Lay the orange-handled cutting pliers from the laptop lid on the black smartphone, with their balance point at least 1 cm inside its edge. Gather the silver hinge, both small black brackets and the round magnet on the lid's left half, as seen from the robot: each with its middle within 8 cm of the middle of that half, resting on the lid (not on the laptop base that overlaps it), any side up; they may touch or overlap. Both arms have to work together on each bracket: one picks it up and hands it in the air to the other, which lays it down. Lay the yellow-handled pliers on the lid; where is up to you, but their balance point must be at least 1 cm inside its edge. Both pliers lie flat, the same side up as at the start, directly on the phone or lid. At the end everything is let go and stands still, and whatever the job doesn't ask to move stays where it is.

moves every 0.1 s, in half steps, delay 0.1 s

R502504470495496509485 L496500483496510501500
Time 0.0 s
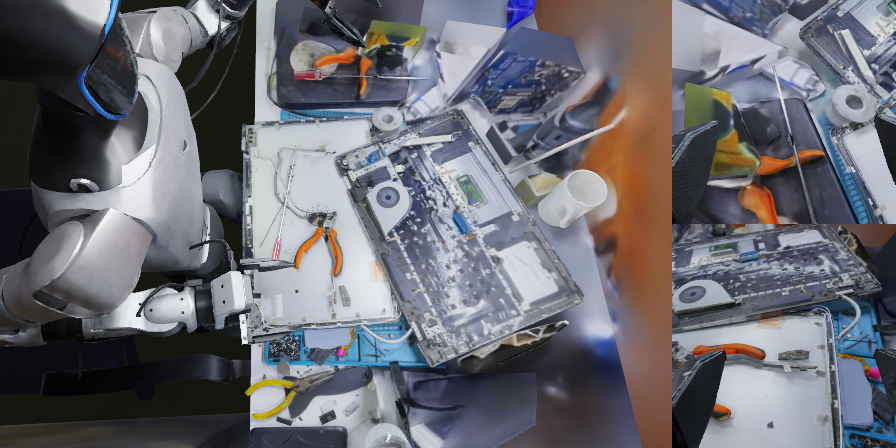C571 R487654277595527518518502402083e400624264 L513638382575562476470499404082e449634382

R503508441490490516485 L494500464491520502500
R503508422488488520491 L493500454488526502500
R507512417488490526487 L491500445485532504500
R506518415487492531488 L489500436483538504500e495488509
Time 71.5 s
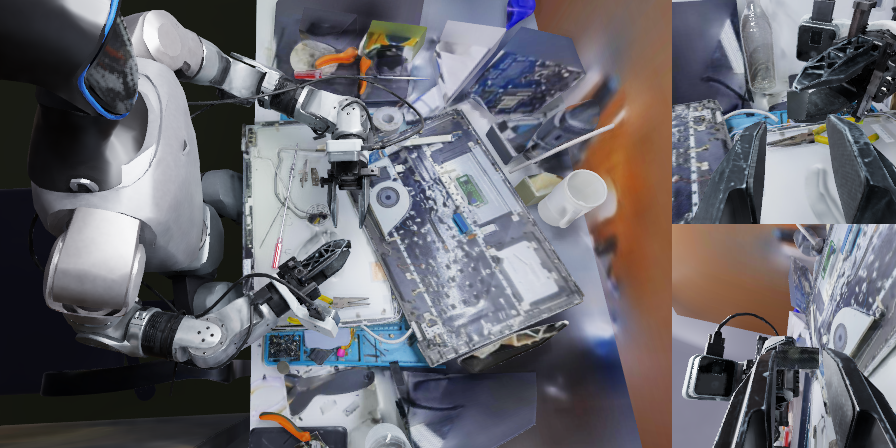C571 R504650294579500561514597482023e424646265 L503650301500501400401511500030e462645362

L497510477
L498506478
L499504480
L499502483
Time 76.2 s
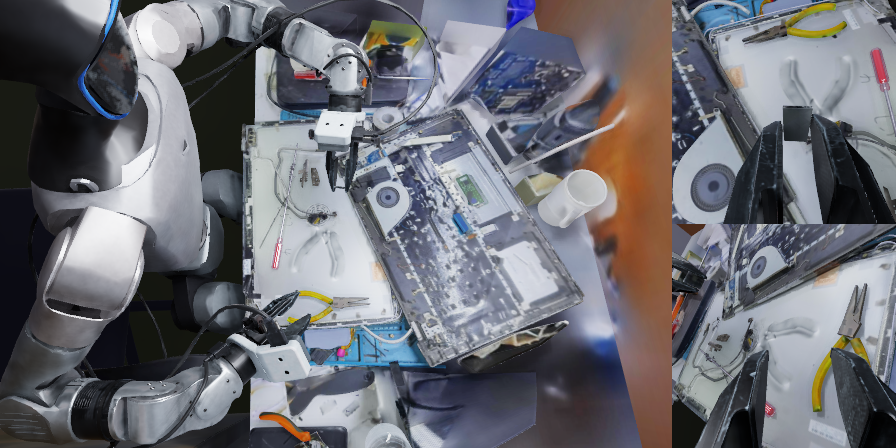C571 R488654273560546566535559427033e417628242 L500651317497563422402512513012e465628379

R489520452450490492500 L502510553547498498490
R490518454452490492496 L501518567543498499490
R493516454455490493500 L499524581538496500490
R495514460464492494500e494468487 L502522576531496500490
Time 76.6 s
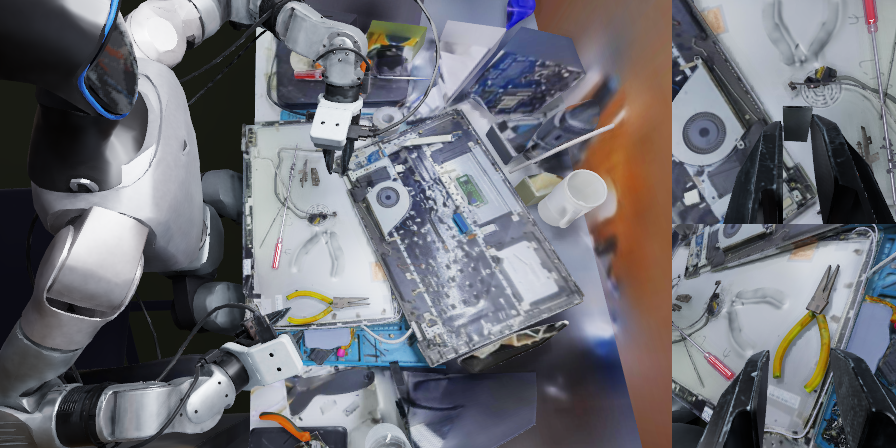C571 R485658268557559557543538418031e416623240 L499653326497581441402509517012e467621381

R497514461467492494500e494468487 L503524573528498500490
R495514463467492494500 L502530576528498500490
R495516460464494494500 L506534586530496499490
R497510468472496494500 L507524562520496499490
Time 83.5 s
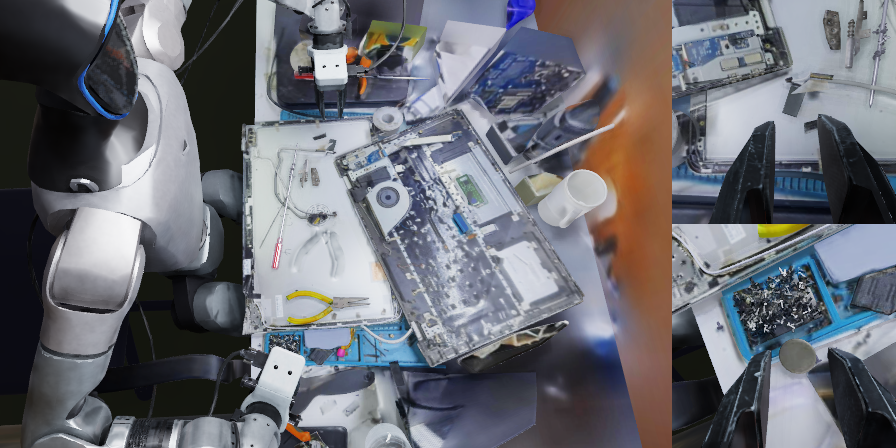C571 R479677252511583554592512464030e430624233 L497661355507579439401501490020e451613390

L504484507483490498500
L505488503490494498500
L506490501494498499500
L502494499
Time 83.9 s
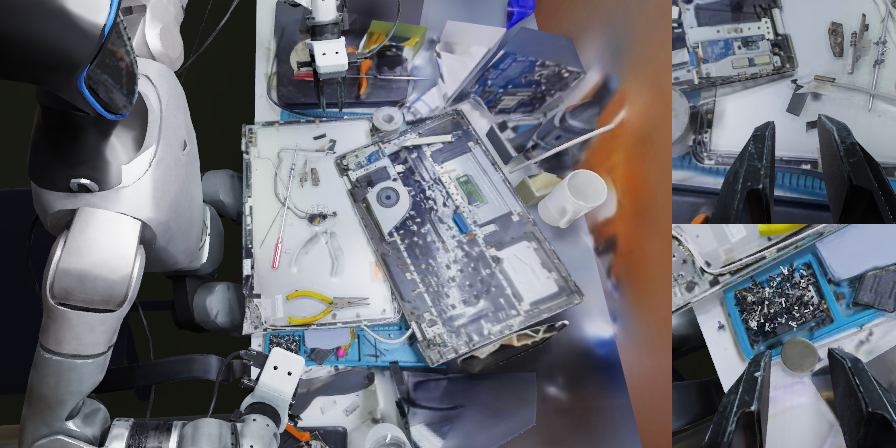C571 R478677252511583555592512463030e430623232 L497660356511574434401501484020e449612390

L502496499
L503496497
L503496497
L502496499
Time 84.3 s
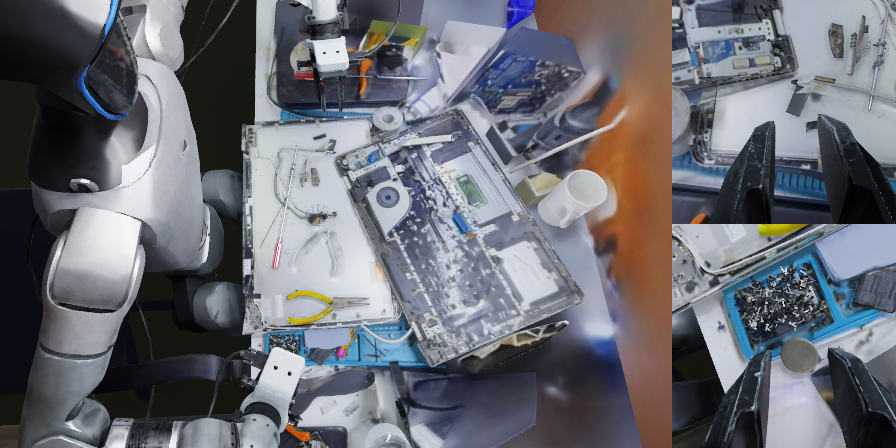C571 R479677252511583555592512463030e430623232 L498659356511574433401500484020e450612390

hold
hold
hold
hold
R499500498500500500470
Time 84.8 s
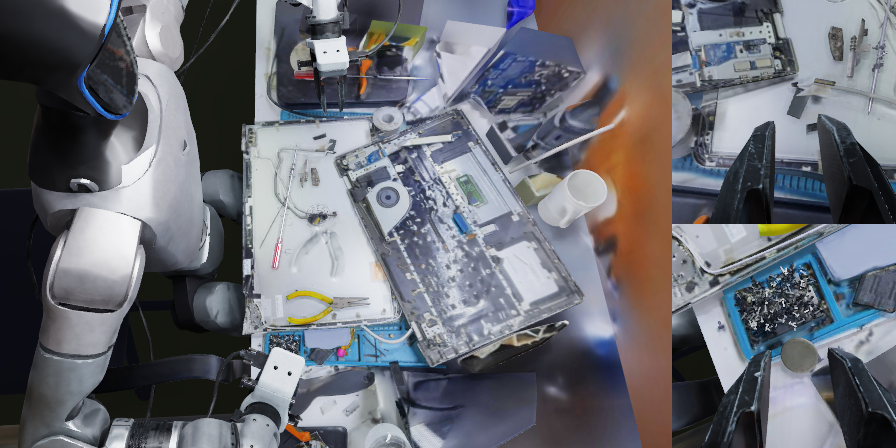C571 R479677252511583555592512463030e430623232 L498659356511573433401500484020e450613390

R499500498500500500470
R500502497499500498481
R502500499499500498481
R502500499499500498481
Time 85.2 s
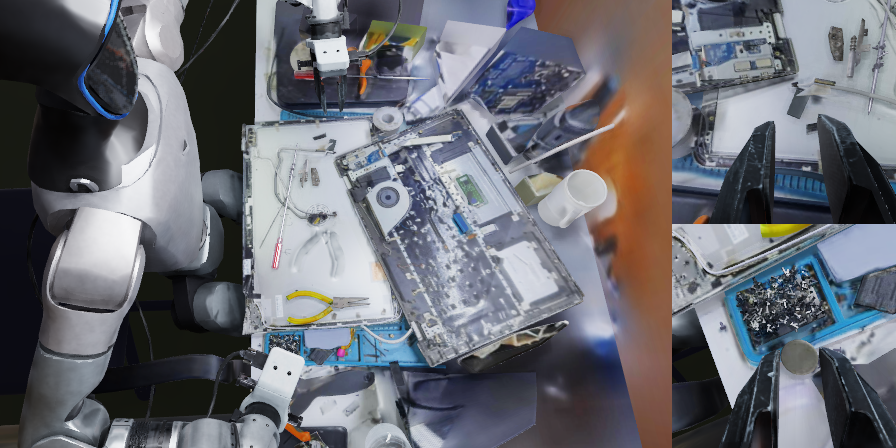C571 R478677252511583555592513463020e430623232 L498659356511573433401500484020e450613390

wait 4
R500474500
R500450500
R506424523511498491490
R517410549523498481490
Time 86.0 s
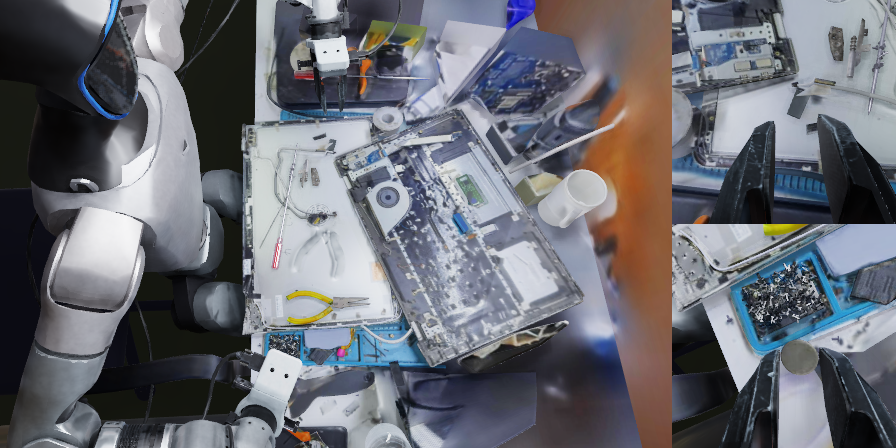C571 R478673251511584554592512462020e429621232 L498659356511573433401500484020e450613390

R520436572527500476490
R522464583523500478490
R522484590522500479490
R511492564515496490490
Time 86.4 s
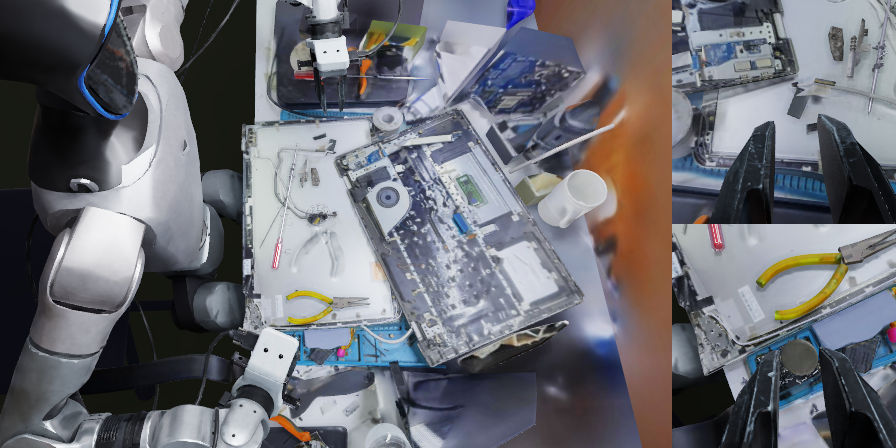C571 R481664262522574563592505462020e426621233 L498659356511573433401500484020e450613390

R508494566515496490490
R510496572517498489490
R514496589520498484490
R507498562512496490490
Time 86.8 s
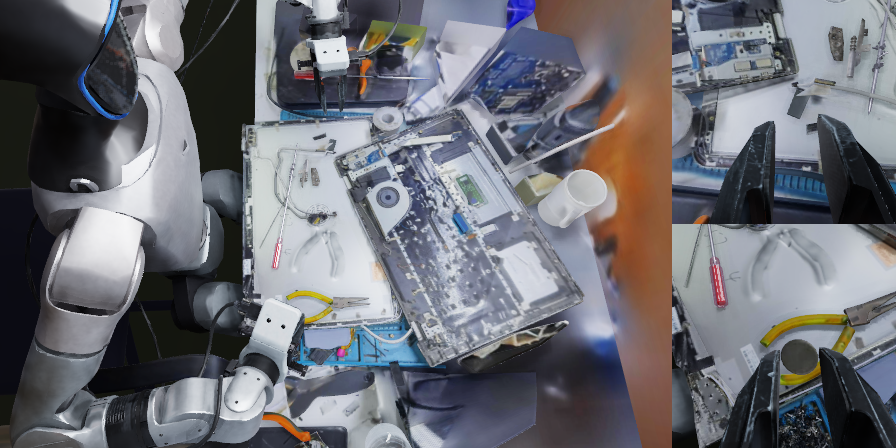C571 R484663273528566570592502461020e426626235 L498659356511573433401500484020e450613390

R506498565511494491490
R508498573511494491490
R511498592514494489490
R502500566509494492490
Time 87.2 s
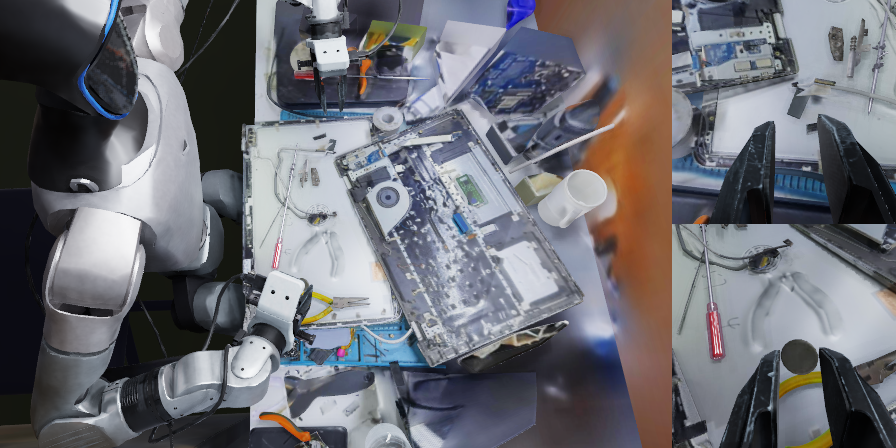C571 R487664284532559574592498461020e429631238 L498659356511573433401500484020e450613390

R502500566502486499490
R506500573495480504490
R507502590494476508490
R492508563495484509490
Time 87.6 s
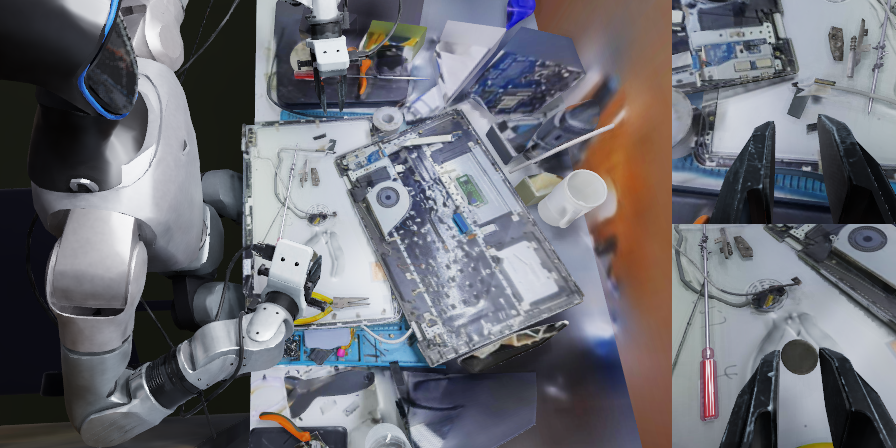C571 R491663296529559576594495467020e436636240 L498659356511573433401500484020e450613390

R491510562495484509490
R497506572494482508490
R505502589492476506490
R496510558491484508490
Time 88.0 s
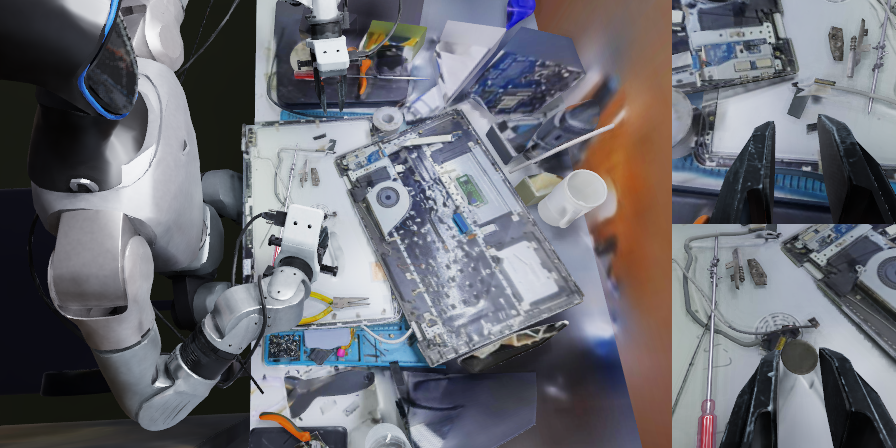C571 R492663307520562576597497476020e449640245 L498659356511573433401500484020e450613390

R493518555489482509490
R500518560491482508490
R503514567489478506490
R500516554489482506490
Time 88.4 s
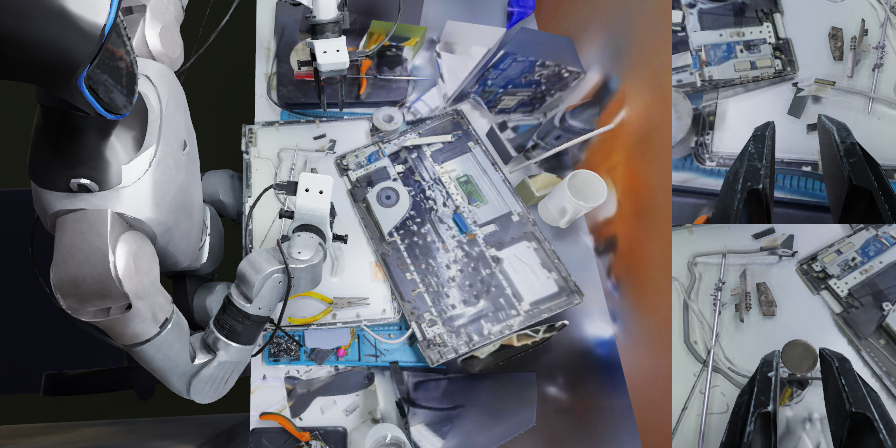C571 R494665318511566574599500485020e460641252 L498659356511573433401500484020e450613390

R498522535493488504490
R496526524497492503490
R497524515500494500490
R498516517503494497490
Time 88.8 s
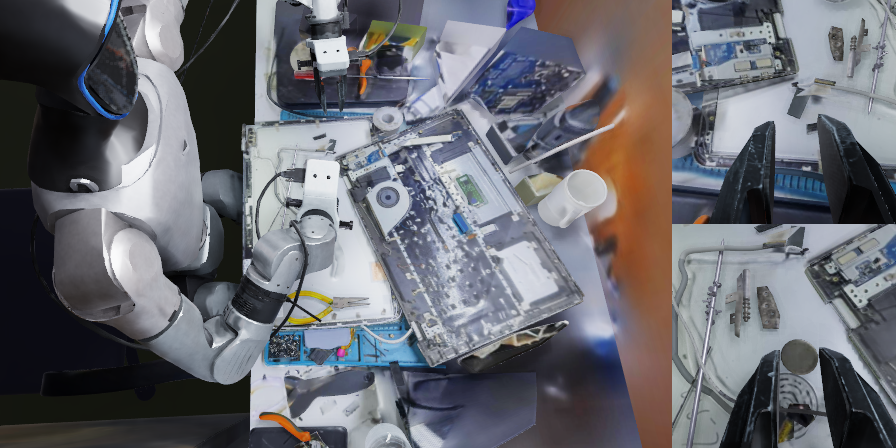C571 R494670322506570571599503489020e465642256 L498659356511573433401500484020e450613390

R497512518503494497490
R498510517502494496490
R497506515502494496490
R497504513502494496490
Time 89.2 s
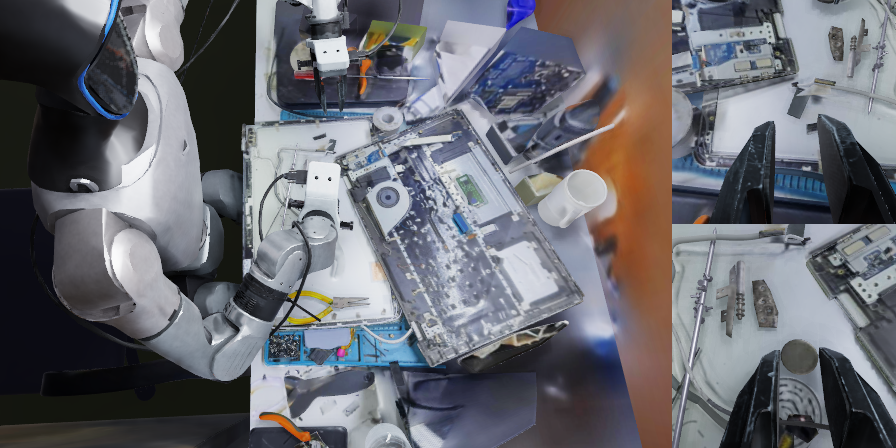C571 R494674323505570571599503489020e464642257 L498659356511573433401500484020e450613390

R496504511503494497490
R496502511502494499514
R495502509500494500509
R494500508500496500506
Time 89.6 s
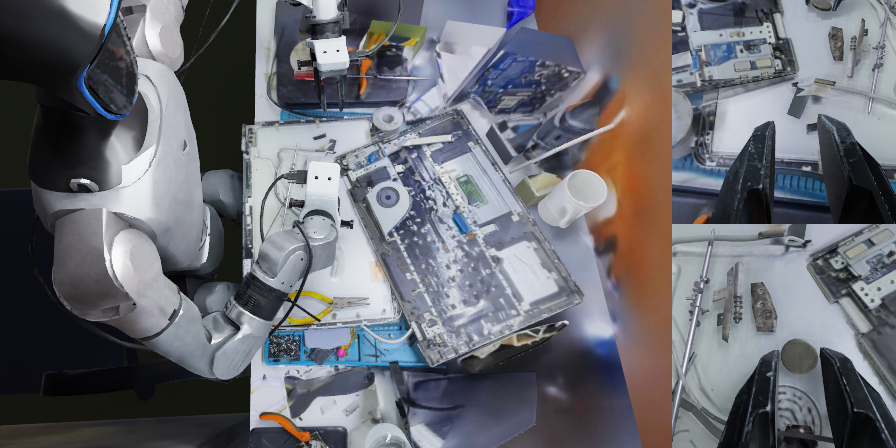C571 R494675324505570572599503490025e464643258 L498659356511573433401500484020e450613390

R495494509503494497500
R496494508500494497500
R495494509
R498494507
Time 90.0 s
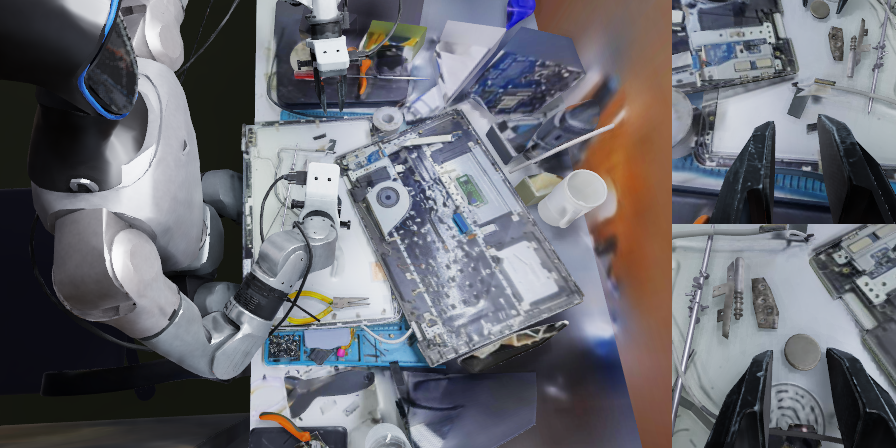C571 R494675324505570571599503490028e464643258 L498659356511573433401500484020e450613390

R498494504
R498496504
R500496503
hold
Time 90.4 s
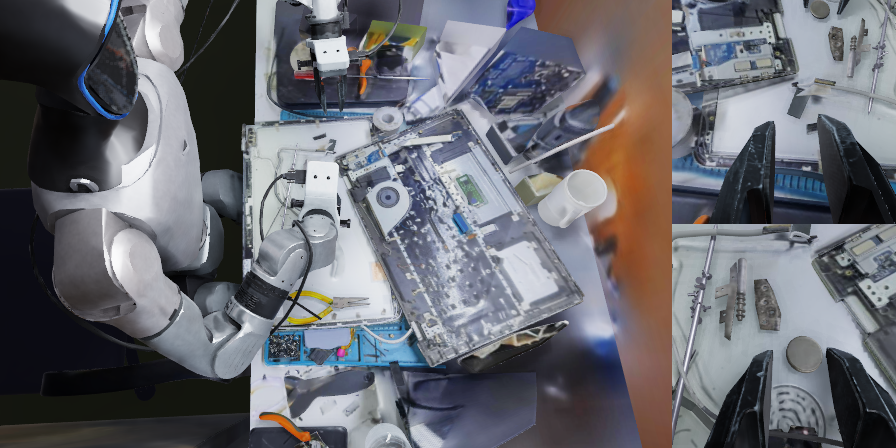C571 R494675324504570571600502492028e464642258 L498659356511573433401500484020e450613390

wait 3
R501488502
R500478500
R500448500
R499422498
R499440498
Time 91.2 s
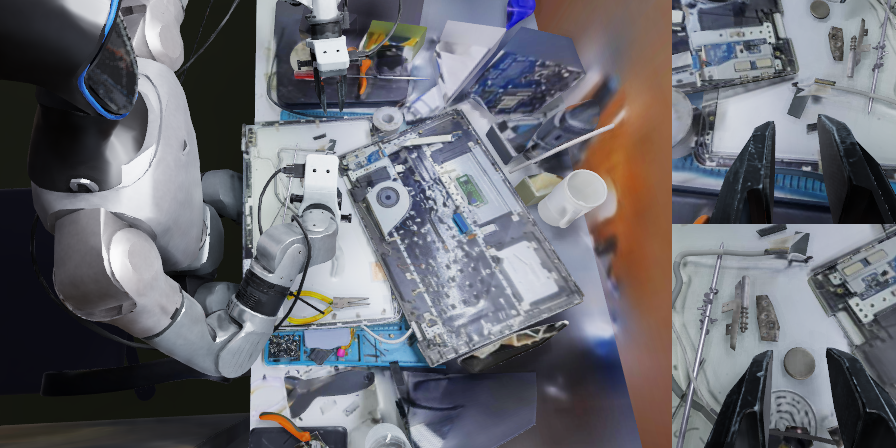C571 R495669325505570571600500492028e466642258 L498659356511573433401500484020e450613390

R495474497
R496500498
hold
hold
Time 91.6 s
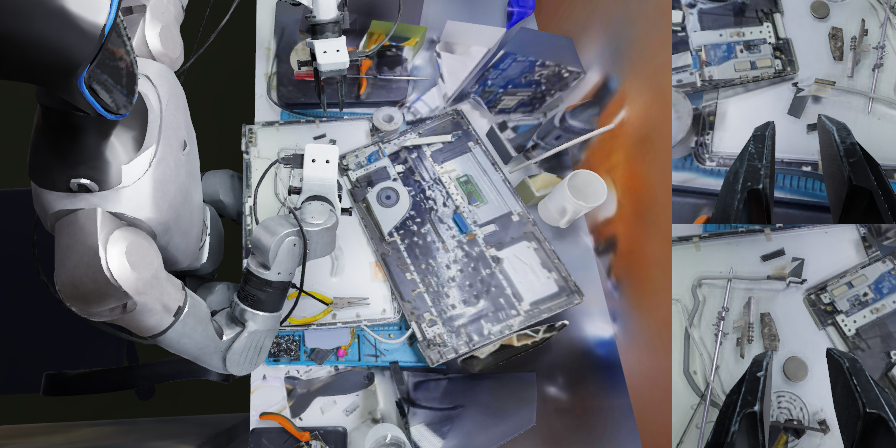C571 R494663325505570571600500492028e469640259 L498659356511573433401500484020e450613390

hold
hold
hold
hold
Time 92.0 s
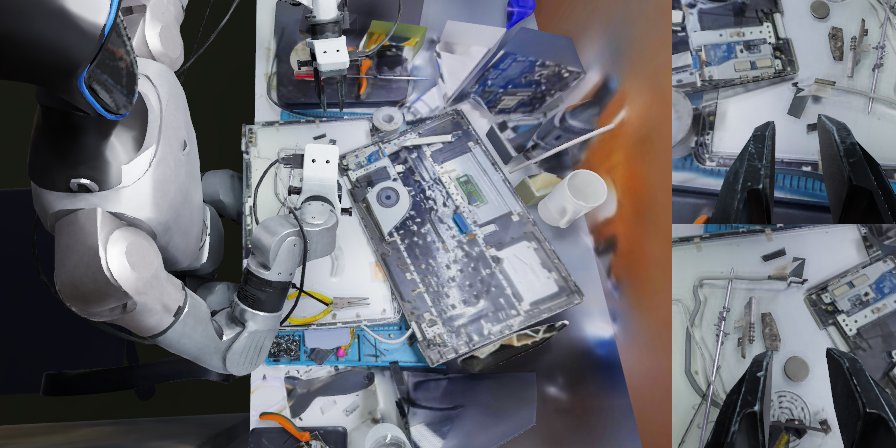C571 R494663325505570571600501492028e469640259 L498659356511573433401500484020e450613390

hold
hold
hold
hold
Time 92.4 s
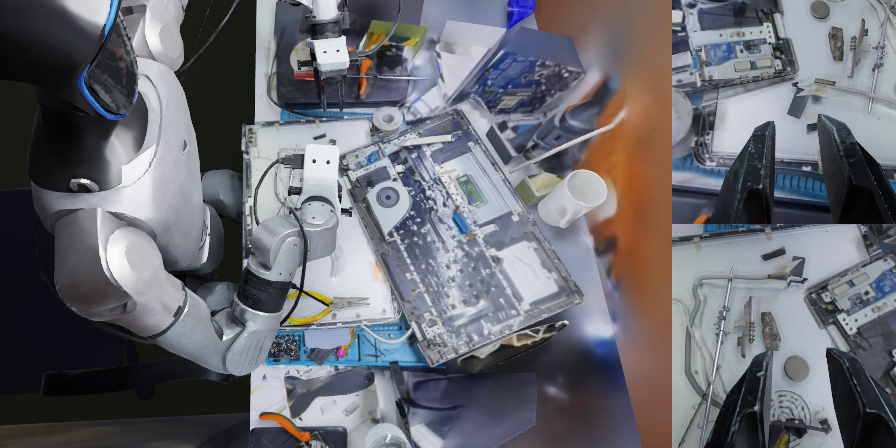C571 R494663325505570571600502492028e469640259 L498659356511573433401500484020e450613390

hold
hold
hold
hold
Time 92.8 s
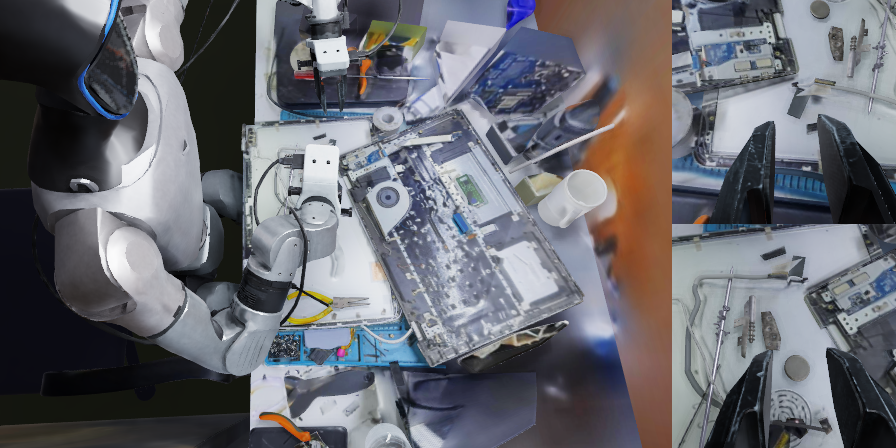C571 R494663325505570571600502492028e469640259 L498659356511573433401500484020e450613390

done
